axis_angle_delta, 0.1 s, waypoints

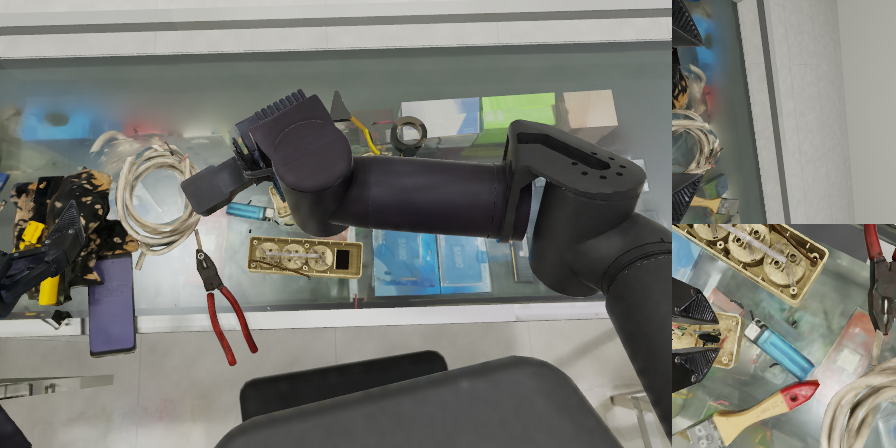R 402 46 28, 0 0 -100, 93 37 0, 21. L 383 333 236, 80 -21 -56, -27 -96 -3, 103. Camera 155 13 867, 22 -3 -97, -14 -99 0

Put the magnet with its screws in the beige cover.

right position: -0.2 0.0 1.9; rotation: -0.04 0.41 -0.91 0.1; gripper: 2.5
